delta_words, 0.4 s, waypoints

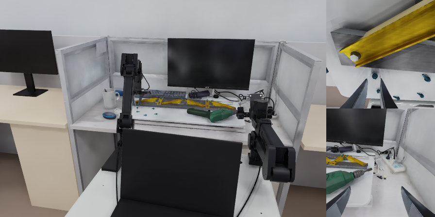R 459 482 1133, 21 11 97, 98 -11 -19, 88. L -159 568 1404, 0 98 -21, 100 0 3, 21. Camera 593, 0 39 92, 100 -1 0

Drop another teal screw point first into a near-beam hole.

R right 0 L down 13 away 2 ccw 1 open 1
